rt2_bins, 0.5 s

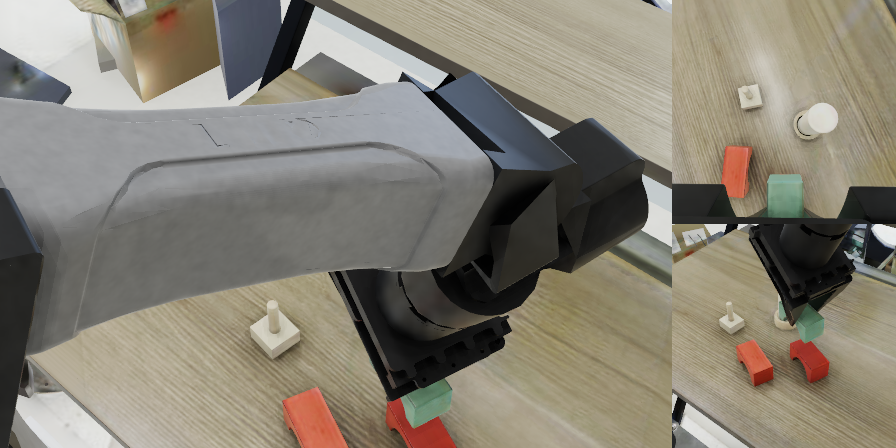R 251 -35 97, 19 43 -88, 93 -37 3, 27. Camera -18 -200 621, 49 42 -76, 65 -76 0

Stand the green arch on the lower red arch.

0 128 121 116 129 130 122 188
